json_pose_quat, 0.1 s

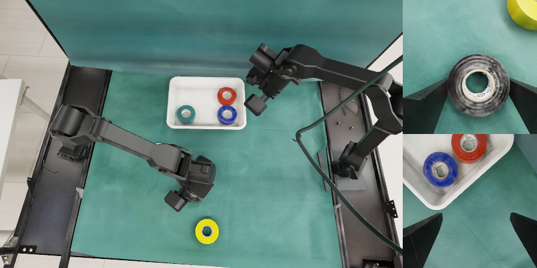R 201 -163 126, 11 14 -98, 78 -62 0, 86. L -104 42 17, -19 -28 -94, -83 56 0, 67. Camera -242 20 865, 38 2 -93, 6 -100 1
{"right": {"position": [0.201, -0.163, 0.126], "rotation": [0.041, -0.897, -0.433, -0.080], "gripper": 0.086}, "left": {"position": [-0.104, 0.042, 0.017], "rotation": [0.151, 0.462, -0.870, 0.081], "gripper": 0.067}}

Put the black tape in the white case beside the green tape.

{"left": {"position": [-0.104, 0.043, 0.022], "rotation": [0.150, 0.462, -0.870, 0.082], "gripper": 0.025}}
